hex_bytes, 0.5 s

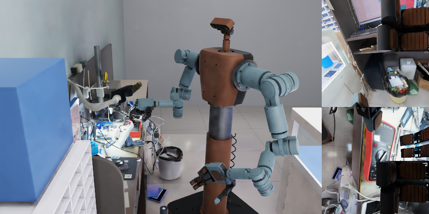R -145 741 1790, -9 99 4, 93 10 -36, 57, tips -74 -69 112, -85 -135 118, -63 -149 116, -14 -81 61, 5 -92 53. L 208 853 1165, -58 46 -67, -72 9 69, 147, tips -81 47 121, -118 210 87, -92 222 82, -12 82 61, 8 92 53. Base. Camera 852, 0 34 94, 100 0 0

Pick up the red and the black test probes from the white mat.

57052399682D81285E9C5800800800800800800800800800800800800800800800800800800800800800008800800800800800800800800800800800800800800800803800803
